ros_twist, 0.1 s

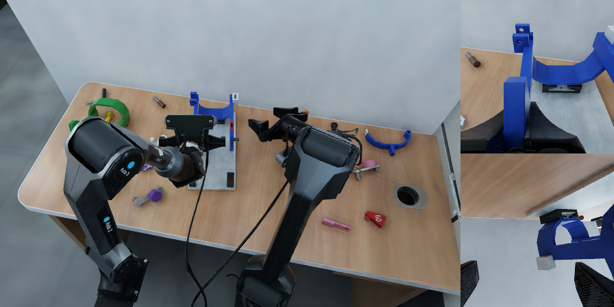R 448 -93 84, 54 76 -35, -75 63 22, 90. L 379 85 70, 85 17 -50, 20 -98 0, 10. Camera -178 -117 807, 56 11 -82, 20 -98 1

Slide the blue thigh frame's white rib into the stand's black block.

right_twist: {linear: {x: 0.000, y: 0.000, z: 0.000}, angular: {x: 0.00, y: 0.00, z: 0.00}}
right_gripper: {position: 0.091}
left_twist: {linear: {x: 0.014, y: -0.003, z: 0.015}, angular: {x: -0.02, y: -0.09, z: 0.01}}
left_gripper: {position: 0.025}
